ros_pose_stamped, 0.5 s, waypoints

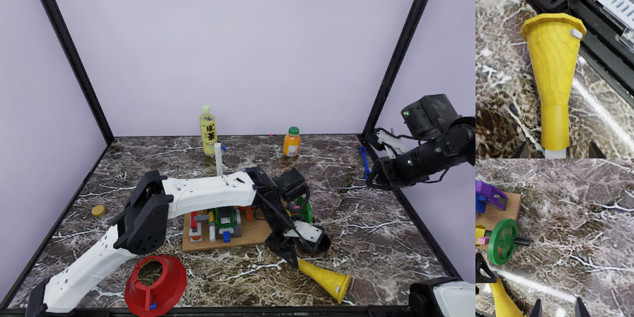R 237 -331 223, 43 21 -88, 27 -96 -10, 26. L 141 -158 49, -43 -49 -76, -77 64 3, 50. Camera -171 -6 653, 76 1 -65, 0 -100 -1
right_pose: {position: {x: 0.2371, y: -0.3311, z: 0.2231}, orientation: {x: -0.961, y: -0.123, z: -0.232, w: 0.081}}
right_gripper: {position: 0.0262}
left_pose: {position: {x: 0.1414, y: -0.1575, z: 0.0495}, orientation: {x: 0.405, y: -0.847, z: 0.136, w: 0.317}}
left_gripper: {position: 0.0501}

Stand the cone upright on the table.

right_pose: {position: {x: 0.2371, y: -0.3311, z: 0.2231}, orientation: {x: -0.961, y: -0.124, z: -0.232, w: 0.081}}
right_gripper: {position: 0.0266}
left_pose: {position: {x: 0.1307, y: -0.1756, z: 0.0290}, orientation: {x: 0.406, y: -0.852, z: 0.132, w: 0.303}}
left_gripper: {position: 0.0503}
